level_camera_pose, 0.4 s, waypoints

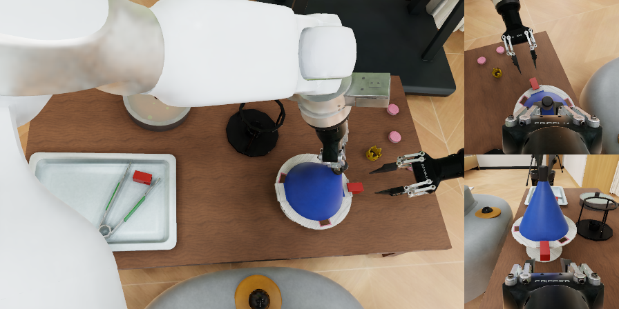R 462 743 299, -86 50 -9, -10 1 99, 45. L 319 624 279, 50 86 -11, -23 1 -97, 20. Camera 1068, 16 90 41, 98 -18 0
R616686325414550491490501599045 L580656320550586489477501403020

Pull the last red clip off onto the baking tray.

R608691323416553489487501599044 L579657320549586489477501403000
